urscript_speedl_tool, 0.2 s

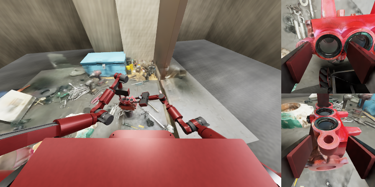R -61 700 512, -86 47 19, 22 1 98, 50. L -199 678 528, -1 100 -1, 98 1 -20, 53. Base. Camera 1046, -1 75 66, 100 1 0

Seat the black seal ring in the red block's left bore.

speedl(in_tool([0.032, 0.006, -0.030, -0.01, 0.01, 0.00]), a=5) # right
rq_move(117) # right
speedl(in_tool([-0.011, -0.001, -0.055, -0.01, 0.00, -0.01]), a=5) # left
rq_move(110) # left
set_base([0.000, 0.000, 0.00])
